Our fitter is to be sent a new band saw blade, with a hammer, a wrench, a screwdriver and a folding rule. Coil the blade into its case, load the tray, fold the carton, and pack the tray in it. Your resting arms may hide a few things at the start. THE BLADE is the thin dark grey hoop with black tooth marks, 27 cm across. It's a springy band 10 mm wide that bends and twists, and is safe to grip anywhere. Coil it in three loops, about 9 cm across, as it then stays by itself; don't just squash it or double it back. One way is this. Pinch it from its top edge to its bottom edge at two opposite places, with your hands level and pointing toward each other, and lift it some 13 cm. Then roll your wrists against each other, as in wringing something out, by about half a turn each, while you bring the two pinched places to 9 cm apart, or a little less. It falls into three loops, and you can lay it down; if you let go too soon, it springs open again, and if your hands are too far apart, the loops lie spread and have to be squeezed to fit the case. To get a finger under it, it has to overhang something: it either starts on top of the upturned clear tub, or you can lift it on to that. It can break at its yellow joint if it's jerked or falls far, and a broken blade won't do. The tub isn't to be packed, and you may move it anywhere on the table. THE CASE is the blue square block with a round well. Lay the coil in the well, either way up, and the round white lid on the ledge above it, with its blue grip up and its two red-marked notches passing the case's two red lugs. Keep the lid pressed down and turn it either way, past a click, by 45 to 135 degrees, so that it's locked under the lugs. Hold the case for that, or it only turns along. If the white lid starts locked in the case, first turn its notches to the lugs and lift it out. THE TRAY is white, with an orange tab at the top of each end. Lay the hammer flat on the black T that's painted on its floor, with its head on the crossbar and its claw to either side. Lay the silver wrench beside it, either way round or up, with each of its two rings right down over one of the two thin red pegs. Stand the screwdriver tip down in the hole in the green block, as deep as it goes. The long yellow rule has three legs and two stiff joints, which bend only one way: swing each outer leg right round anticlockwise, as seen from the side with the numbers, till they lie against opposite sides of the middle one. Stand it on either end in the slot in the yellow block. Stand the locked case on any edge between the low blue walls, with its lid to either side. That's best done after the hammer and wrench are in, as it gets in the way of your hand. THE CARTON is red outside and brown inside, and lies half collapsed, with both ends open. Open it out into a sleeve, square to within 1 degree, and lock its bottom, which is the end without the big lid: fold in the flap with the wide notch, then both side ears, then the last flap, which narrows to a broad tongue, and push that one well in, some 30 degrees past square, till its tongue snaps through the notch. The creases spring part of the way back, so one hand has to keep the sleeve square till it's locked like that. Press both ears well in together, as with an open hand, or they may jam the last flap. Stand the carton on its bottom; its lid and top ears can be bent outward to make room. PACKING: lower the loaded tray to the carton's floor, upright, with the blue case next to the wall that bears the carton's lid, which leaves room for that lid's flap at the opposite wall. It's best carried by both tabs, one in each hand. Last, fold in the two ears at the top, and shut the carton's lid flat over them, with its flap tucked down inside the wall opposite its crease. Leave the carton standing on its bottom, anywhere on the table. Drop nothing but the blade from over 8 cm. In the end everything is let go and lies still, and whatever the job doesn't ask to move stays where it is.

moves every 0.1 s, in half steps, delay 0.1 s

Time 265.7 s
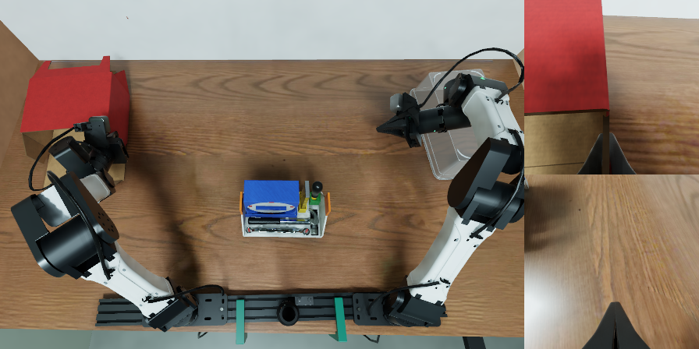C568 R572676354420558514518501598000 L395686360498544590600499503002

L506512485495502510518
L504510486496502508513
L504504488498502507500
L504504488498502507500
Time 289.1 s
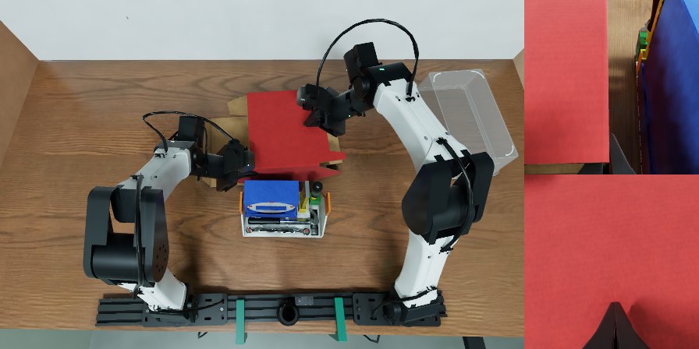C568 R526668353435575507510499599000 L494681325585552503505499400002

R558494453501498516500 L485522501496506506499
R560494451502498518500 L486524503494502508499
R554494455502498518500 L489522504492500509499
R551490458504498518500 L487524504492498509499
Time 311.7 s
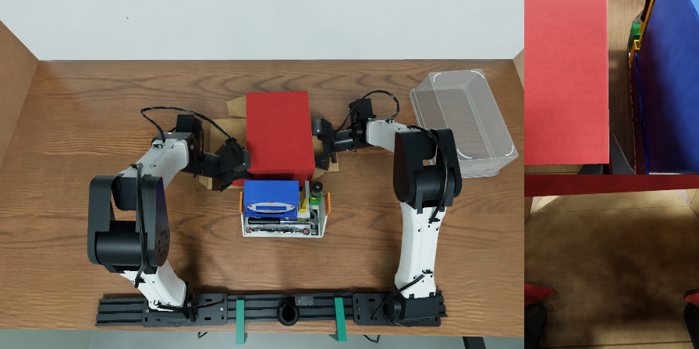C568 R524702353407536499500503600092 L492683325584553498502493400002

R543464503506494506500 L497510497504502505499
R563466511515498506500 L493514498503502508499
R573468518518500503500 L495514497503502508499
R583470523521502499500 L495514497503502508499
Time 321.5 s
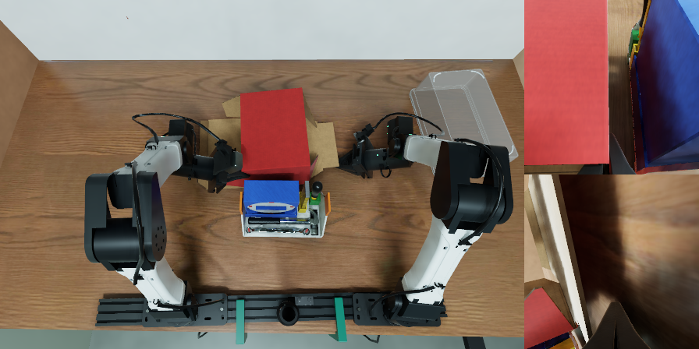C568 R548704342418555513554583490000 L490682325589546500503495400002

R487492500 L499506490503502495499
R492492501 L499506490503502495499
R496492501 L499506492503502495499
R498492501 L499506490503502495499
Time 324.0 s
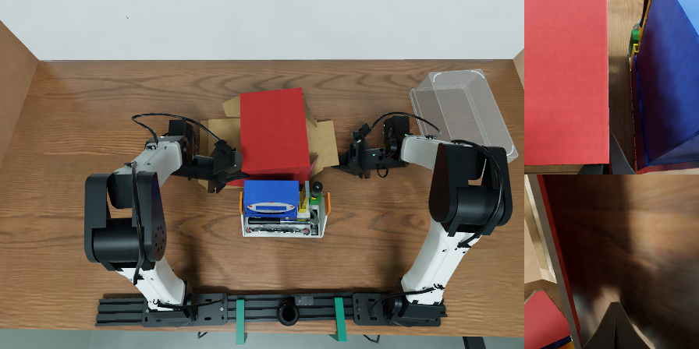C568 R546703342419557513556582490000 L490682325589546500503495400002

R472492497 L505512490502502512499
R466492494 L507514489502502518499
R467486490495498504500 L504516488501502523499
R470482491496498506500 L504518488502502525499
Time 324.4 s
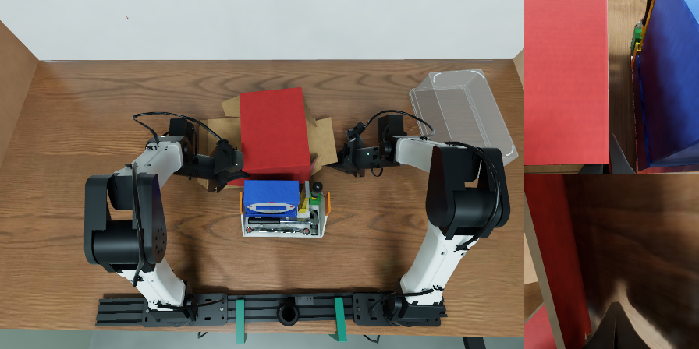C568 R541701342418556514556583492000 L490682325587549501504495400002

R472478490497496509500 L508514485501504516499
R467472488498492513500 L511510482501504510499
R457458485502488518500 L516506480501506504499
R451450485503486522500 L520504479501508502499
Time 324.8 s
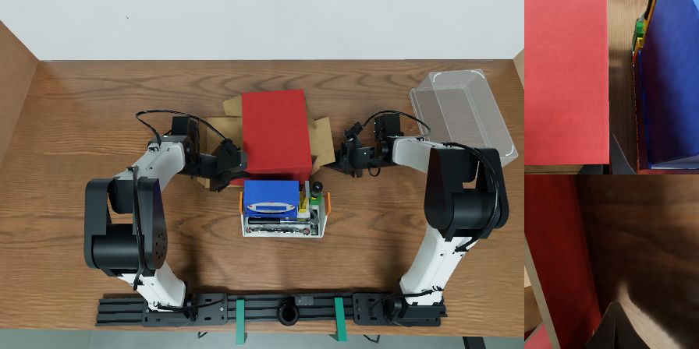C568 R540701342419557513556582489000 L490682325585553502504496400002

R450450483503486522500 L522504478500508500499
R446444482504484526500 L526502477499510498499
R441442480505482528500 L528500476501510497499
R436438479507480527500 L530498475501512496499
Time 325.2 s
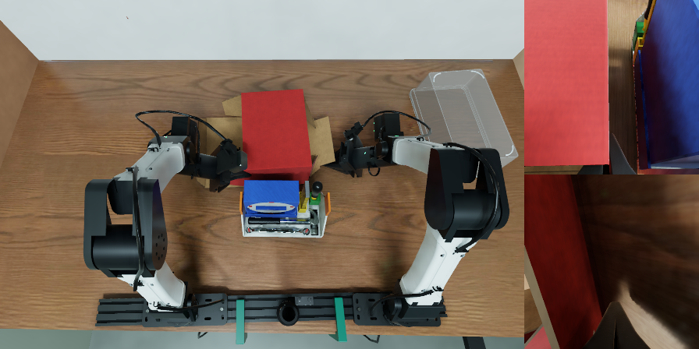C568 R540701342420558514557581487000 L490682325585553502504496400002

R431434476508478529500 L534498474501512496499
R433436476508478529500 L539494472501514491499
R433436476508478531500 L542492469501516489499
R433436476508478531500 L544490468501516489499
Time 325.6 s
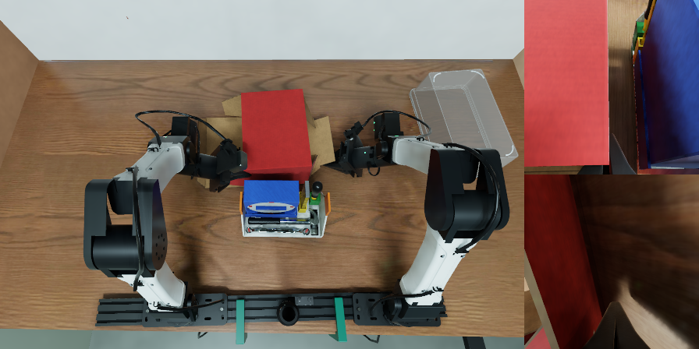C568 R540701342420559514557581486000 L490682325585553502505496400002

R433436476508478531500 L545490470501516489499
R433436476508476531500 L543492471501516489499
R433436476508476531500 L543492471501516489499
R431436476509476533500 L543492471501516489499
R431436476509476533500 L543492471501516489499
R433436476508476531500 L543492471501516489499
R433436476508476531500 L543492471501516489499
R431436476508476531500 L543492471501516489499
R432436478509476533500 L543492471501516489499
R433436476509476533500 L543492471501516489499
R433436476508476531500 L543492471501516489499
R431436476508476531500 L543492471501516489499
R427432476509474535500 L546496466499518492499
R420428476512472536500 L546502462498518494499
R420428476511472534500 L547502463500518494499
R416426475512472536500 L548506459498520494499
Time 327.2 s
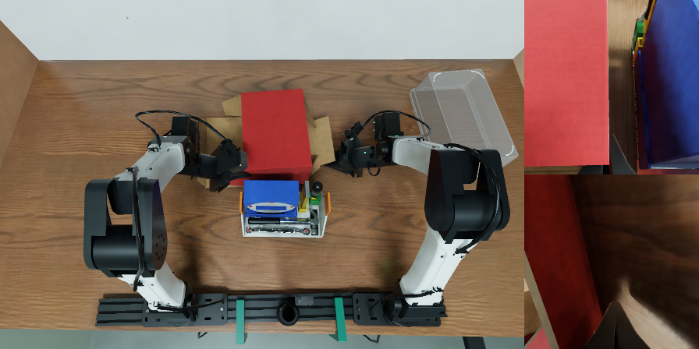C568 R540701342420559514557581486000 L490682325585553502505496400002

R412422475513470538500 L548510455497520497499
R415426473513470538500 L550510454495520497499
R442440483510480530500 L548516453493520498499
R449442487508482531500 L546518449491520497499
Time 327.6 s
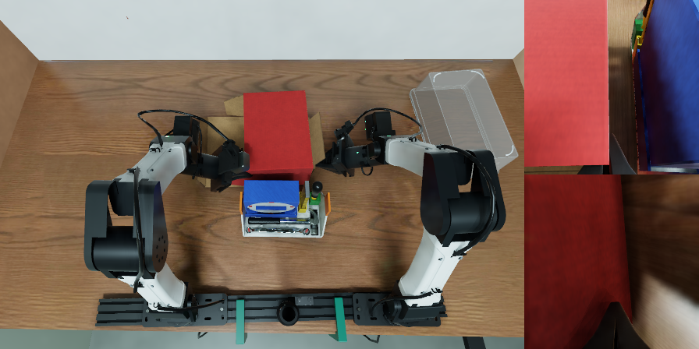C568 R533697340417554510554584493000 L491683325584555501503497400002

R449442487508482531500 L546520449492520496499
R452444489508482529500 L544520449492520496499
R456446487507484527500 L544520449492520496499
R456448489507484527500 L544520449492520496499
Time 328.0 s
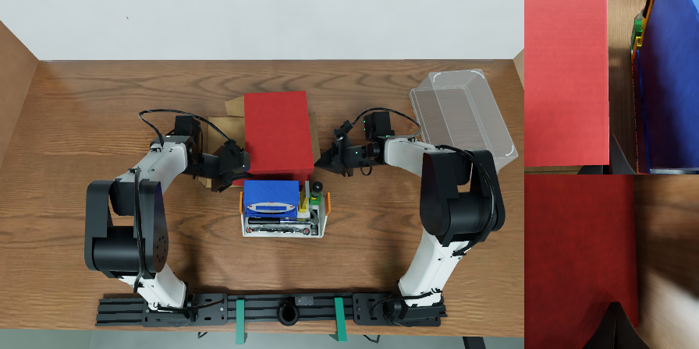C568 R532697340416553509552585494000 L491683325584555501503497400002

R458448489507484527500 L542520450492520496499
R458448489506484525500 L542520450492520496499
R458448489506486525500 L542520450492520496499
R459448490506486525500 L542520450492520496499
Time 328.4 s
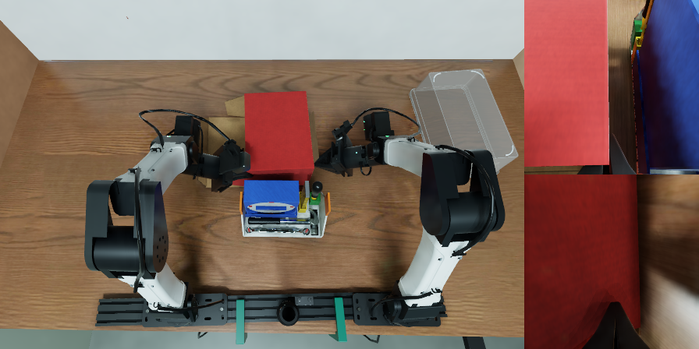C568 R532697340415552509552585494000 L492683325584555501503497400002

R461450490506486525500 L542520450492520496499
R461450490506486525500 L543520452492520496499
R461450490504486526500 L542520450492520496499
R461450490504486526500 L542520450492520496499
R461450490506486525500 L542520450492520496499
R479458492504496518500 L536520456493516498499
R496466495501504510500 L529520461494514500499
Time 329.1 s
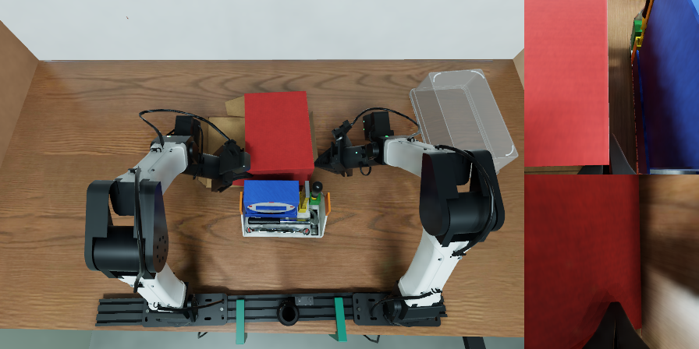C568 R532696340415552509552585495000 L492683325584555501503497400002

R506462500499504515500 L518522467494510502499
R517458507499502522500 L506522475496506506499
R521454514502496531500 L499522479496504508499
R523448520506492538500 L494522481494502508499
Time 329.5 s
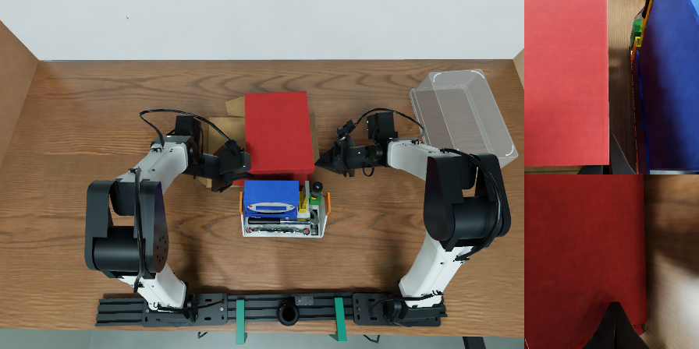C568 R533694339414550511549587492000 L492683325584555501503497400002

R517444532511486545500 L494522483496502508499
R506452536512482549500 L494522483496502508499
R487470525512484542500 L500518481498504507499
R477478518513490534500 L504514482499506504499
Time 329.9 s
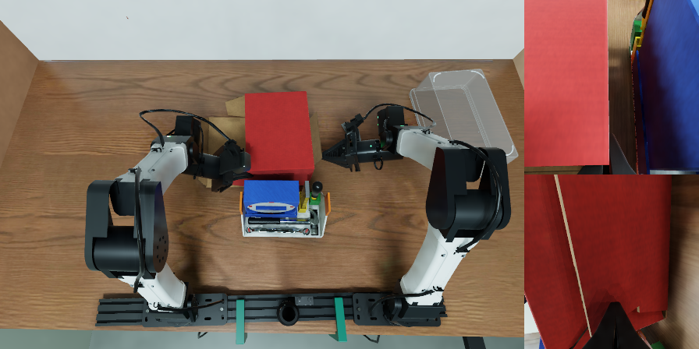C568 R536687341407535506535593492000 L492683325584555501503497400002

R470482510508494525500 L507512483499506503499
R462488500499494522500 L507508483500506500499
R460496486489494516500 L509506482502506499499
R460498480485494511500 L511506484501508497499
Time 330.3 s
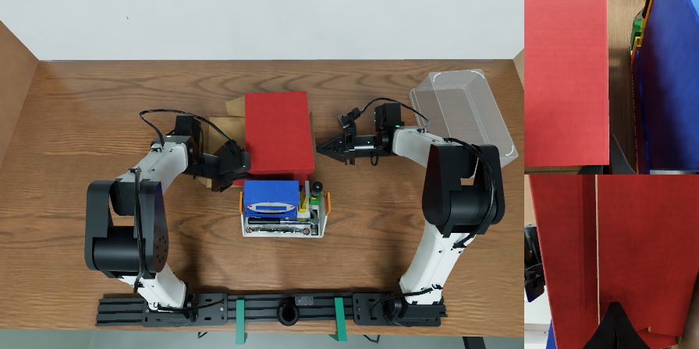C568 R533684345404525507526597504000 L492683325584555501503497400002

R459498478484494509500 L515504480501508497499
R457498478485494507500 L516502480501510496499
R458496476485492507500 L522498478502512493499
R453494473487490506500 L527494479503512491499
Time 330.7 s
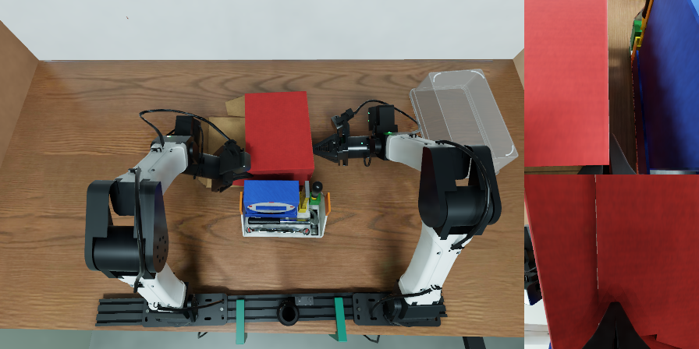C568 R529684344403523507523597503000 L492683325584555501503497400002

R445492468490486508500 L532490477504514488499
R439492463492484507500 L537488473506516485499
R439492461492482507500 L541484472505518484499
R436492460492482509500 L543484471507518483499
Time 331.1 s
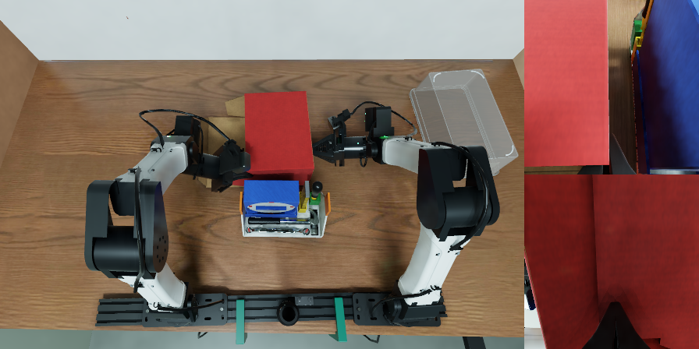C568 R525684344403523506523597501000 L492683325584555501503497400002

R444494464492484509500 L545482470506520481499
R460492467490486509500 L545482470506520481499
R461490466490484509500 L547480470506520481499
R457490466492484509500 L549478469508520479499
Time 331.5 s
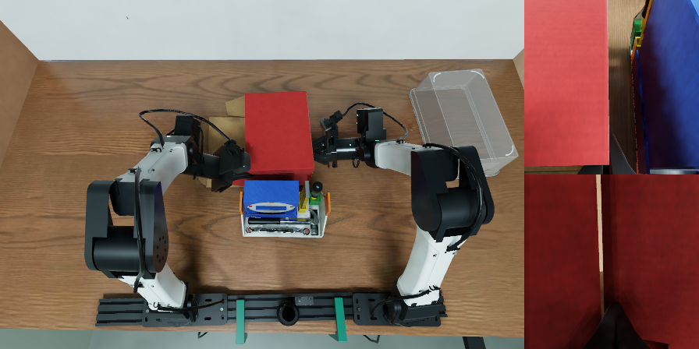C568 R522685343403523505523597501000 L492683325584555501503497400002

R452490463495482510500 L551478468508522479499
R449490462495482510500 L553476468507522477499
R456490464492482509500 L553474468507522477499
R464492468492484509500 L553476468507522477499
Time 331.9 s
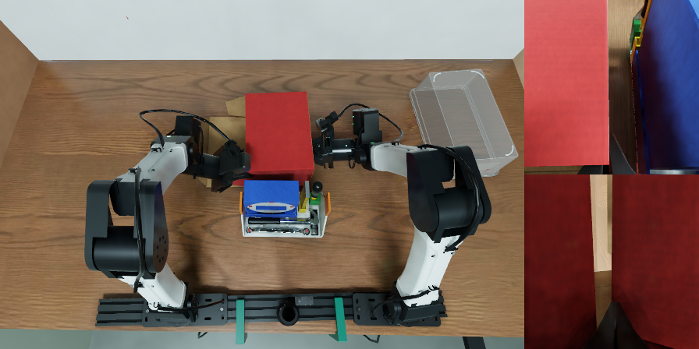C568 R519685342403522503522598502000 L492683325584555500502497400002

R469492470492484509500 L553476468507520477499
R469492470494484508500 L553476470507520477499
R470490472494484508500 L553476468505520477499
R470490472494484508500 L553476468505520477499
R470490472494484508500 L553476468505520477499
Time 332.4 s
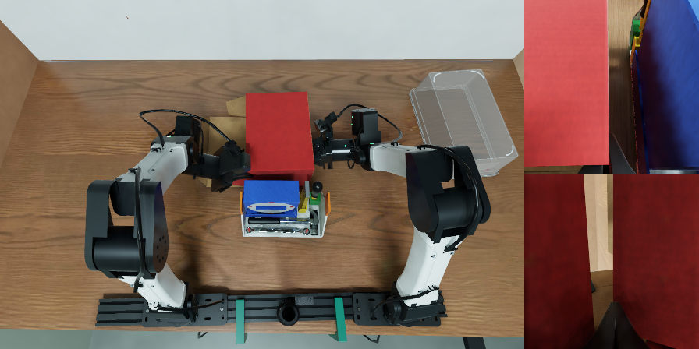C568 R518685341402522503522598501000 L492683325584555500502498400002

R470490472496484508500 L553476468505520477499
R470490474496486508500 L551476468505520477499
R470488474497486509500 L551476468505520477499
R470488474497486509500 L551476468505520477499
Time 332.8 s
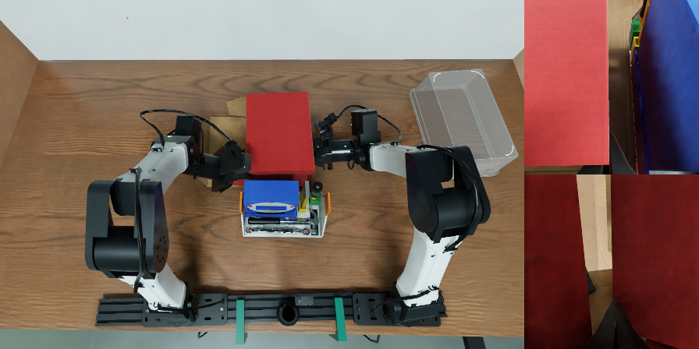C568 R518685341402522503522598500000 L492683325584555500502498400002

R471490476496486508500 L551476468507520477499
R470490474496484508500 L551476468507520477499
R471488476498484507500 L551476468505520477499
R471488476499484509500 L551476468505520477499
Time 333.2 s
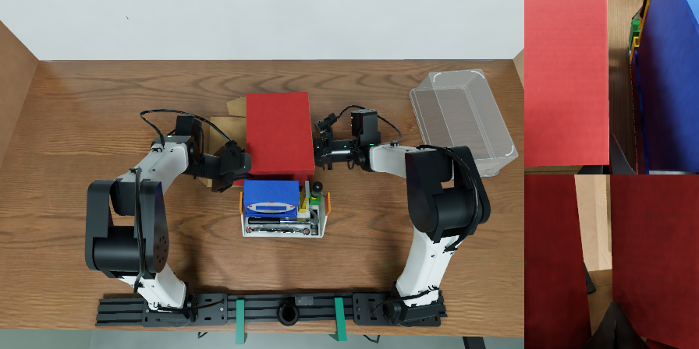C568 R518685341402522502522598499000 L492683325584555500501498400002

R470486480501486508500 L551474470505520477499
R470486480501486508500 L549474471505518477499
R470486480501486508500 L549474471505518477499
R473486482501486508500 L551476468505518477499
R472486480501486508500 L549476471505518477499
R481498487502490506500 L542482474503516482499
R491512492501496504500 L532488477501512485499
R503520497501500502500 L523494480501510489499
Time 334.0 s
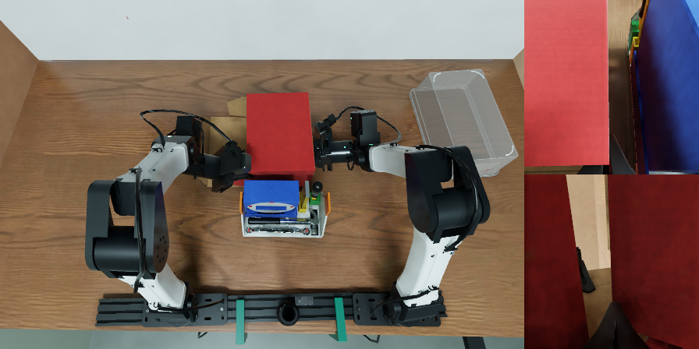C568 R518685340402522502522598500000 L492683325584555500501498400002

R515528499496502499500 L515500482498506494499
R532530502493504498500 L511502484499504496499
R546532506493506498500 L508504485497504499499
R556528509497504497500 L501510485496502501499
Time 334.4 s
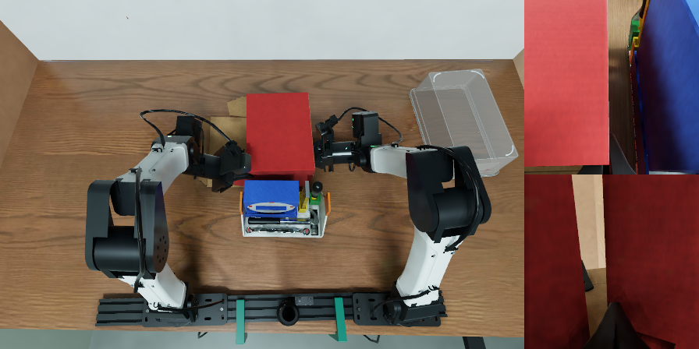C568 R520686340402522503522598499000 L492683325584555500501498400002

R559522514503504495500 L494514487496500506499
R570514525511504490500 L490518489496498508499
R575510530516502486500 L488520489495498510499
R579510535532498481500 L487520487495498510499
